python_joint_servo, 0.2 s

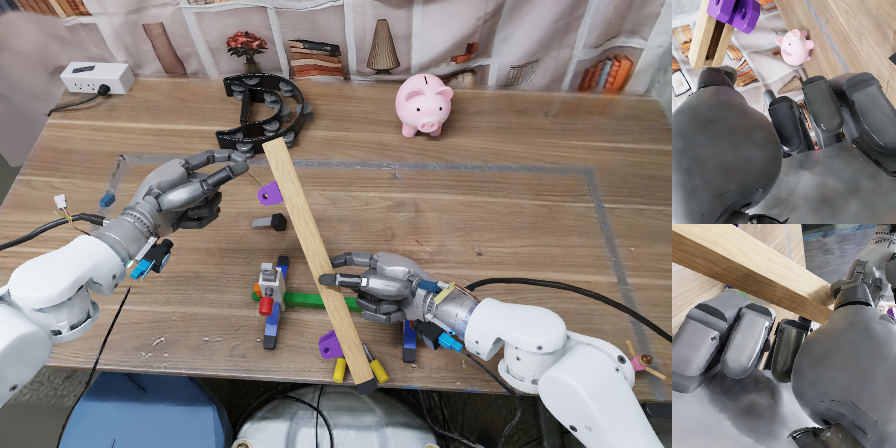R joints -69 -36 -9 -133 46 -45 10, 397 23 189, -14 99 3, -64 -12 76, 26, tips -37 -147 233, -36 -183 234, -9 -140 134, 11 -142 126, 27 -153 114. L joints 71 45 -6 -132 -53 35 10, 527 147 273, 30 -95 -2, 76 25 -60, 38, tips -42 145 229, -41 192 229, -13 148 138, 9 151 137, 24 157 119. Camera 111 -3 786, 53 2 -85, 3 -100 0
right.servo_j([-1.201, -0.627, -0.161, -2.320, 0.812, -0.792, 0.177])
right.gripper.move(0.026)
right.move_thumb(-0.037, -0.147, 0.233)
right.move_index(-0.036, -0.183, 0.234)
right.move_middle(-0.009, -0.140, 0.134)
right.move_ring(0.011, -0.142, 0.126)
right.move_little(0.027, -0.153, 0.114)
left.servo_j([1.237, 0.780, -0.101, -2.296, -0.921, 0.615, 0.166])
left.gripper.move(0.038)
left.move_thumb(-0.042, 0.145, 0.229)
left.move_index(-0.041, 0.192, 0.229)
left.move_middle(-0.013, 0.148, 0.138)
left.move_ring(0.009, 0.151, 0.137)
left.move_little(0.024, 0.157, 0.119)

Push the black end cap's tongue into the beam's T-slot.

right.gripper.move(0.000)
left.servo_j([1.172, 0.882, -0.045, -2.229, -0.820, 0.585, 0.067])
left.gripper.move(0.041)
